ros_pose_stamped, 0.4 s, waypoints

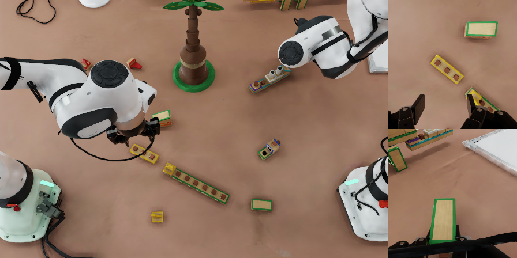R 516 -405 38, 56 -43 -71, -60 -80 0, 32. L 111 169 164, 0 -1 -100, 22 -97 1, 65. Camera -236 -6 1048, 40 2 -92, 0 -100 -2
right_pose: {position: {x: 0.5159, y: -0.4049, z: 0.0385}, orientation: {x: 0.877, y: -0.293, z: 0.362, w: 0.123}}
right_gripper: {position: 0.0321}
left_pose: {position: {x: 0.1109, y: 0.1694, z: 0.1644}, orientation: {x: 0.994, y: 0.113, z: -0.002, w: 0.003}}
left_gripper: {position: 0.0648}

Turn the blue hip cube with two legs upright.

right_pose: {position: {x: 0.5142, y: -0.4060, z: 0.0413}, orientation: {x: 0.877, y: -0.293, z: 0.361, w: 0.124}}
right_gripper: {position: 0.0001}
left_pose: {position: {x: 0.1109, y: 0.1694, z: 0.1643}, orientation: {x: 0.994, y: 0.113, z: -0.003, w: 0.004}}
left_gripper: {position: 0.0646}
